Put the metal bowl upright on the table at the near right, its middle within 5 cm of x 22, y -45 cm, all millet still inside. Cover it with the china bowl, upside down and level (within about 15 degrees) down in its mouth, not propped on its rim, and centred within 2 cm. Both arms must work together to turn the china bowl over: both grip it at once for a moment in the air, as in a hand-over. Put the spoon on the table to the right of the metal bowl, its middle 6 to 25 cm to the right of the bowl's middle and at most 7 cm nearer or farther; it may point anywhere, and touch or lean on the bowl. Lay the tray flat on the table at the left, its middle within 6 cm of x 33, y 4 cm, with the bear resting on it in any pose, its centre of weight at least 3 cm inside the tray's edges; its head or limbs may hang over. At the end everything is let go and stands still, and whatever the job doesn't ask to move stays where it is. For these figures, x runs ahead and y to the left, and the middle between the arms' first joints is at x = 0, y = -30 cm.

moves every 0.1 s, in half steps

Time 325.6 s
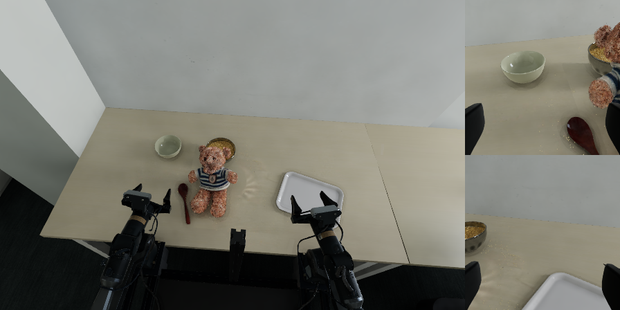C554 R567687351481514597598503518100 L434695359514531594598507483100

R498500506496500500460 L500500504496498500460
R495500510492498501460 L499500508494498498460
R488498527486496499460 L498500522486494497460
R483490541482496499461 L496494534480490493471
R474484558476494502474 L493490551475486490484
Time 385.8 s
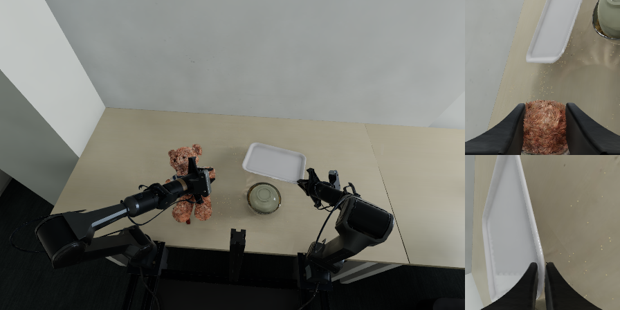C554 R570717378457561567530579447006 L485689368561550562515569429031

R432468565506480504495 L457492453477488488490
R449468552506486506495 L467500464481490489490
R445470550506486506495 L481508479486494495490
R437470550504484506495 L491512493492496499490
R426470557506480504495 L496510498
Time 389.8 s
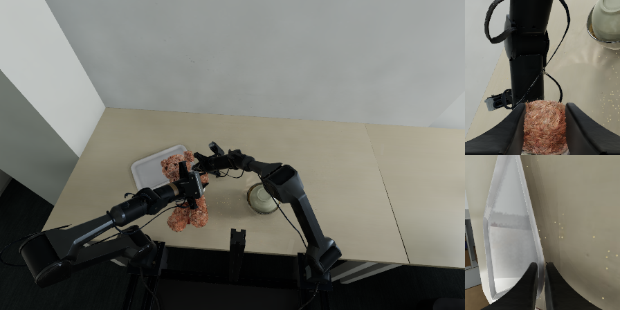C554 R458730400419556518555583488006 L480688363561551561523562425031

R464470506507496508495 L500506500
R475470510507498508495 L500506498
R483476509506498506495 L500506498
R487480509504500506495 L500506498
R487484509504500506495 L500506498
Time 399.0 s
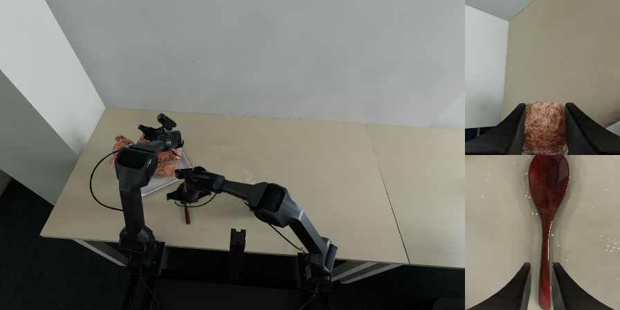C554 R457725359469595507593529525016 L409709431434555552563578497030

L492500495498498506490
L494500496
L496500496
L498500496
L498500496
R498508504500500500506 L498500496500498502540
R497518508500500500506 L498500498500498502540
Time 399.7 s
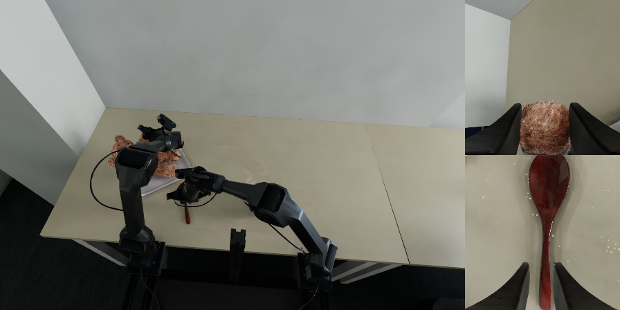C554 R456725359468595507593529524020 L408709431433554551561579497047

R493536513 L498500498500498502534
R489554515500498500500 L500502498500498500514
R485566511 L506498494
R480566507 L513494491
R482542503 L531484480
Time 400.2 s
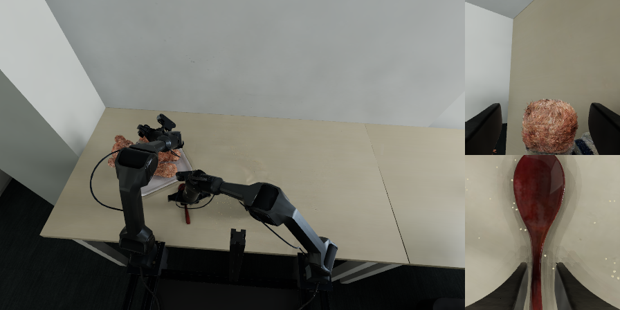C554 R455735362469595508593528524022 L408708430432553551560580497071

R486520501 L548474469
R488506499 L560464464
R488502499 L556462464
R490502497 L544468469
R492504497 L527468478
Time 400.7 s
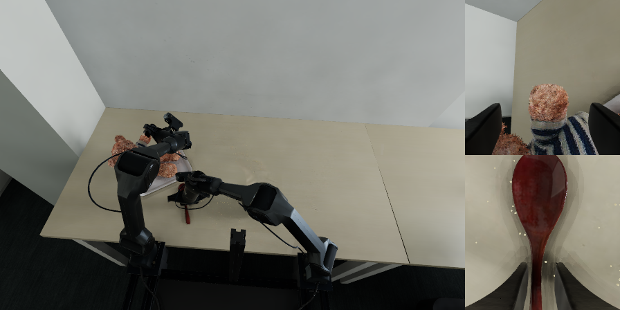C554 R455736362469595508593528524022 L417701425432553551560580497071

R492504497 L517468487
R492504497 L511468491
R492504497 L512470495
R492504497 L512474495
R492504497 L512478497
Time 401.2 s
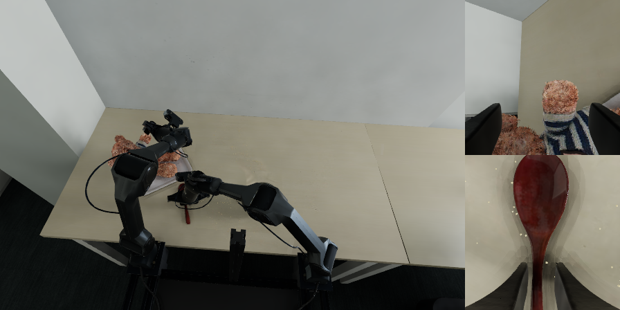C554 R454736363469595508593529525022 L418695423431553550559580497071

R494504496 L512480497
R496504494 L512480497
R498502496 L512480495
R498500496 L510486497
L510492497
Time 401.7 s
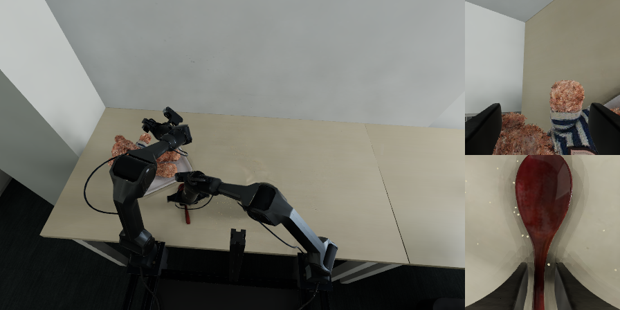C554 R454737362468595508592529525022 L419692423431553550559580497071

L510496499
L510498499
L510498499
L510498497
L510498497
L510498499
L510498499
L510498497
L510498497
L510498499
L510498499
R502502500498500500478 L510498497
R502502500498500500478 L510498497
R502502500500500500492 L510498499
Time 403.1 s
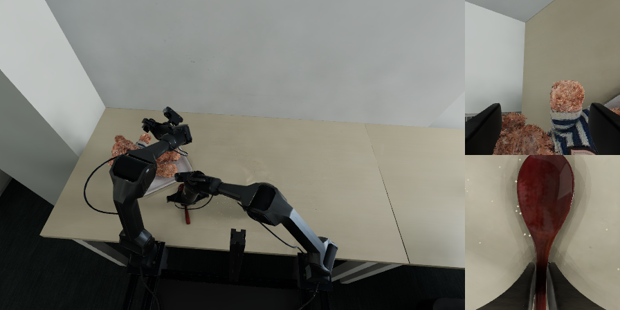C554 R453737362468594507592529525009 L419692423431553550559580497071

R502500500500500498492 L510498499
R502502500500500498492 L510498499
L510498499
L510498497
R502486500 L508498497
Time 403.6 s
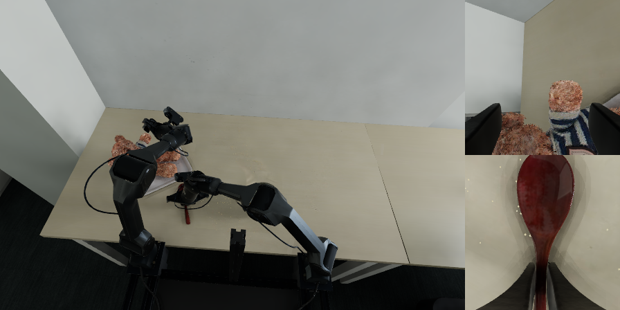C554 R453737362468595507592529525009 L419692423432553550560580497071

R504474500 L504498500
R504450500
R502428500
R500436502
R500456504
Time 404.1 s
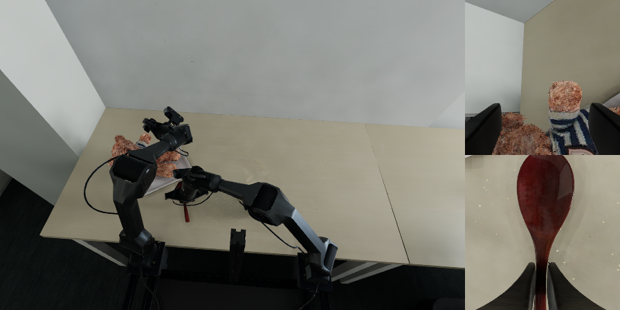C554 R453729362469595506592529526009 L420692423432553550560580497071

R502478504
R502488504
R502488504
R502488504
R500488504
R500488504
R500490504
R500490506
R500490506
R500490504
R500490504
R515484507
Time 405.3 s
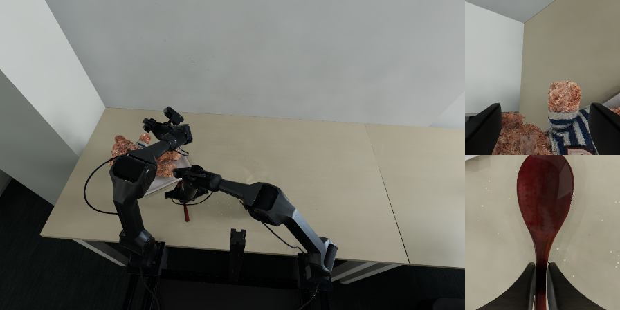C554 R454728361469595506592529525009 L420692423432553550561579498071

R529478510
R553472510500500500492
R571470517
R573470519500498500492
R575468517
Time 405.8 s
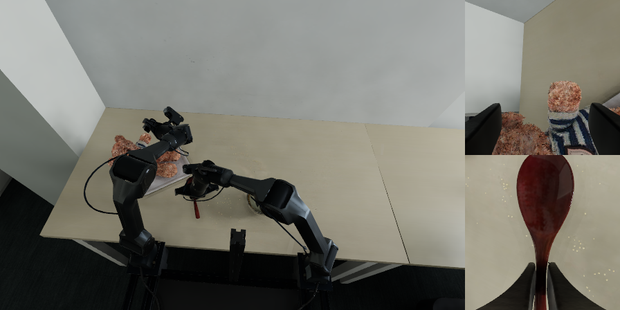C554 R466723363471595505593527525009 L420692423432553550561579498071

R577468513
R581468511
R557478508
R557478510500500502492
R565476510
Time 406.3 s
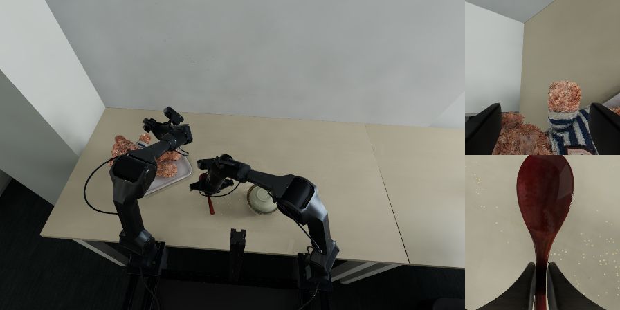C554 R480717365471595505593527526009 L420692423432553550561579498071

R579474511
R561480508
R561480506
R568480503
R583476506
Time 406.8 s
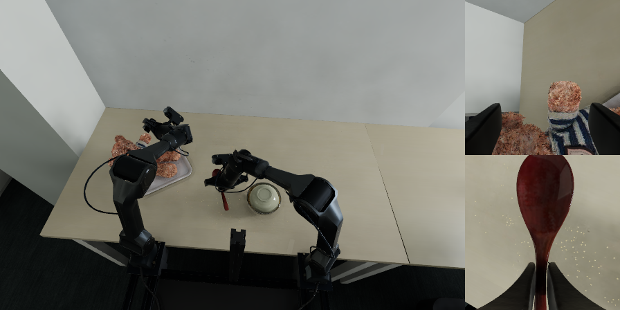C554 R493712367470595505592528526009 L420692423432553550561579498071

R562482504
R562482504
R570482501
R584480502
R562486500
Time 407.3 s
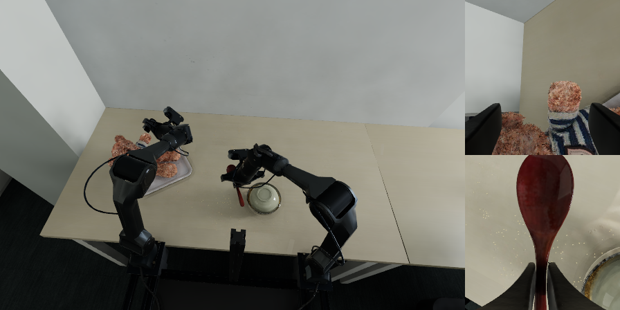C554 R507707369469595505592528526009 L420692423432553550561579498071

R564486500
R572486497500498500492
R584484498
R562488498
R562492496
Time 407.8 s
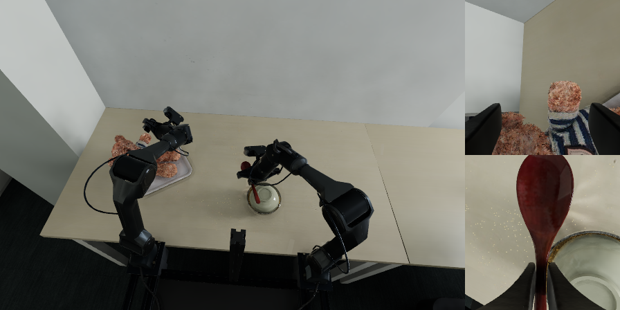C554 R521703370469595506592528526009 L420692423432553550561579498071

R572494493
R586494492500500500492
R562498492
R561502490
R569508489
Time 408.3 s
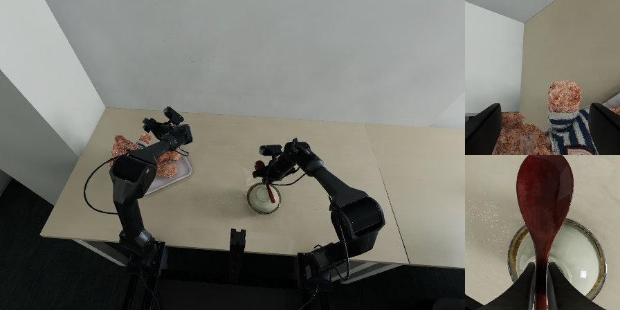C554 R535702370470595507592528526009 L420692423432553550561579498071

R583510486500498502492
R559510488
R557518484
R561528484
R573536481500500500492
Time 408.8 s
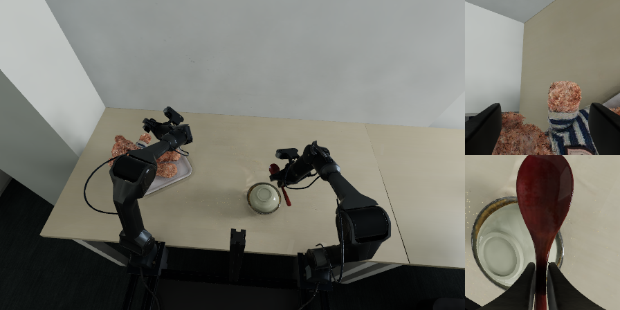C554 R550705367469595506592528527009 L420692423432553550561579498071

R551526486
R547534489
R549544487
R557558484
R539544487
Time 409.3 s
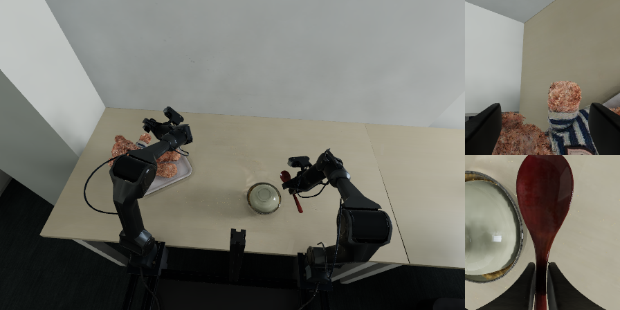C554 R561713364469595507592528527009 L420692423432553550561579498071

R533552490
R531566488
R533572486
R527570486
R521560489498500500492
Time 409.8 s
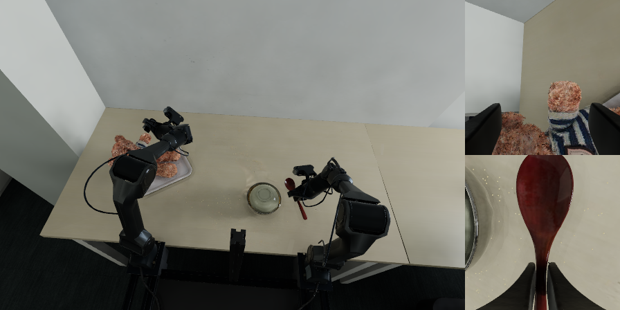C554 R567724362469595507592528528009 L420692423432553550561579498071

R517554489
R513544489
R507538489
R503532492
R501530492
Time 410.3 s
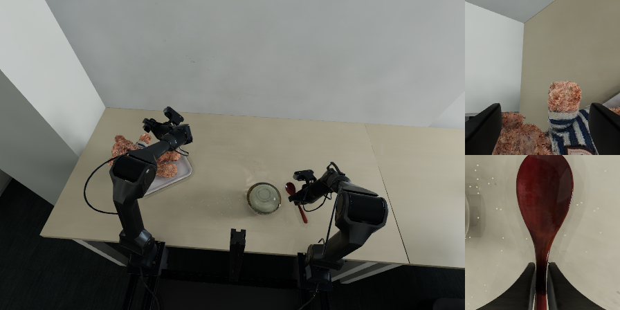C554 R569731361469595507592528529009 L420692423432553550561579498071

R501528492
R503526492
R503526492
R501524492
R501518490
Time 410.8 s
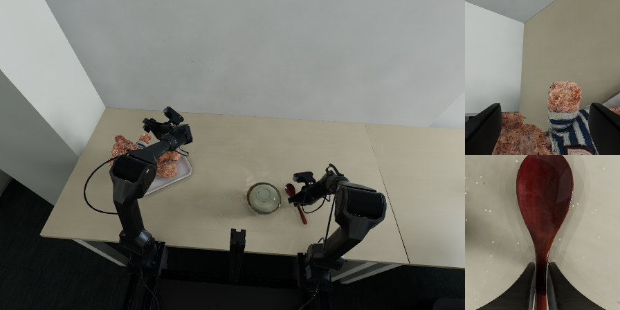C554 R570735362469595508592527529009 L420692423432553550561579498071

R501514490
R501510490
R501510490
R501510490
R499510490
R499508490
R499508490
R499508490
R499510490
R499510490
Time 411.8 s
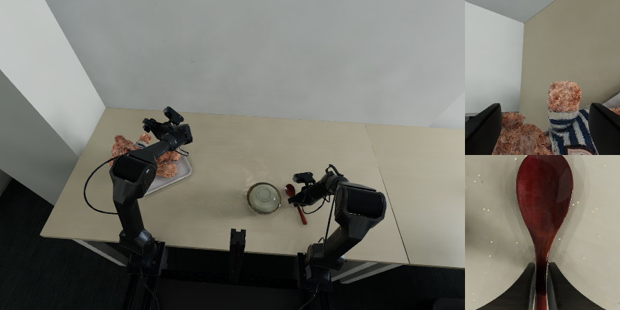C554 R569735361469595508592528528009 L420692423432553550561579498071

R501508492
R502506494
R502506494
R500506494
R500506494
R502506494
R502506494
R500506494
R500506494
R500506494
R500506494
R500506494498502500522
R500504494498500500522
R502502496498500500515
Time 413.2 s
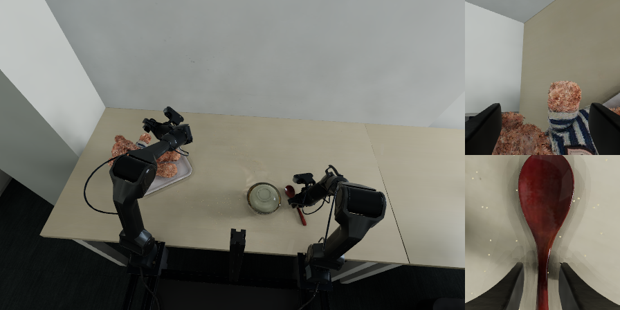C554 R569736361469595507592528528029 L420692423432553550561579498071

hold
hold
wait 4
R500490500
R500480500
R500452504
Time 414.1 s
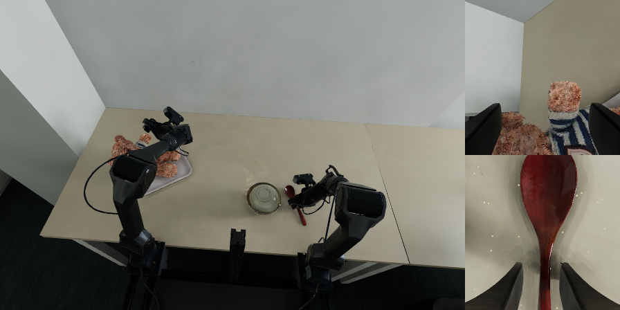C554 R569735360468595505592529527030 L420692423432553550561579498071

R503424512
R509396509
R514380503
R512414499
R508452497
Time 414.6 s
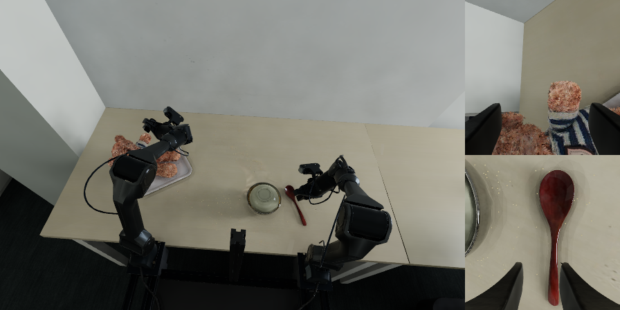C554 R571718360468595505592529527030 L420692423432553550561579498071

R504482500
R504488504
R502488506
R502488506
R502488506
R503488508
R503490508
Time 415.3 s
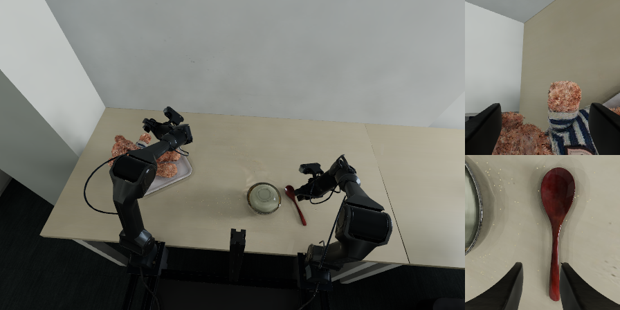C554 R571717360468595505592529527030 L420692423432553550561579498071

R502492506
R502492504
R502492504
R502492506
R502494504
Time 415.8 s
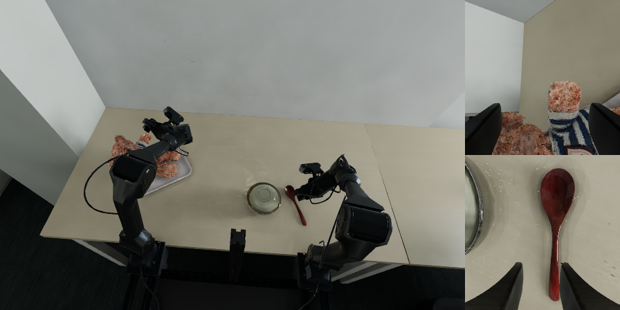C554 R571717360468595505592529527030 L420692423432553550561579498071

R502494506
R502494504
R502494504
R502494506
R502494504
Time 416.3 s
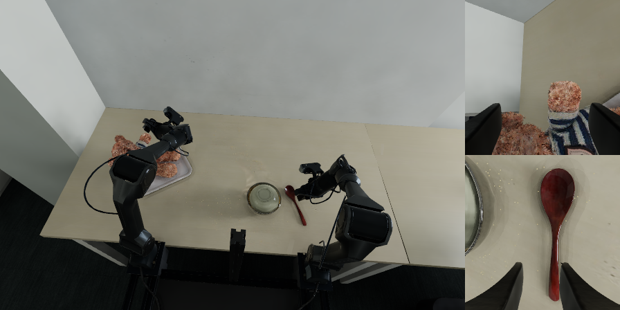C554 R571717360468595505592529527030 L420692423432553550561579498071

R502494504
R502494506
R502494506
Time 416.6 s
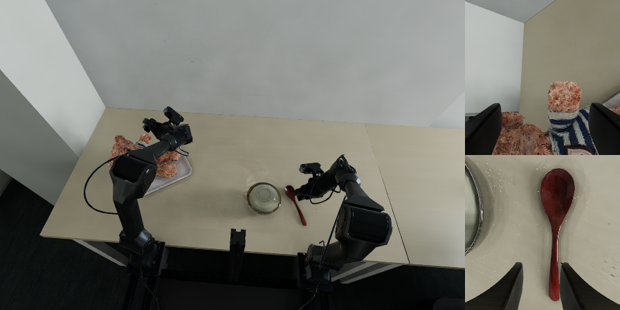C554 R571717360468595505592529527030 L420692423432553550561579498071

R502494504
R502494504
R502494504
R502494506
R502494504
R502494504
R502494504
R502494504
done
